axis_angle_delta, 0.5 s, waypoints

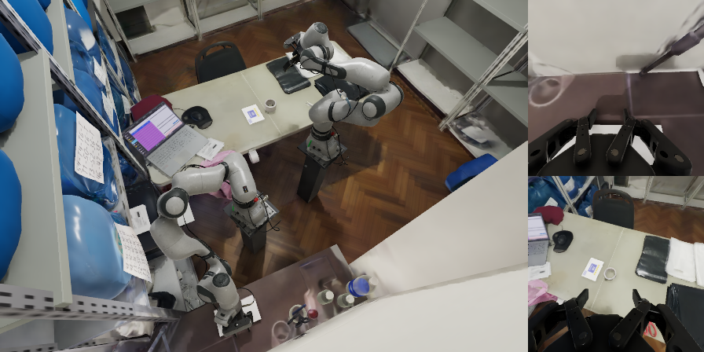R 344 -373 389, 47 1 -88, 2 -100 -1, 89. L -465 750 21, -54 22 -81, 39 92 0, 60. Camera -511 654 1440, 35 -34 -87, -69 -72 0

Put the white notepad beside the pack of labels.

left position: 1.6 -0.6 -0.4; rotation: -0.35 -0.93 0.12 3.2; gripper: 6.0
